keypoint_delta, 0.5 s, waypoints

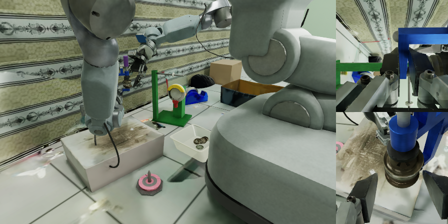R -173 247 868, -32 64 -70, -91 0 42, 51. L -207 268 849, -1 1 100, 1 -100 1, 10. Camera 518, 0 40 92, 100 0 0

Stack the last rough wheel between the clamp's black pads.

R550497508440499512460499557 L500500500500510500500490500
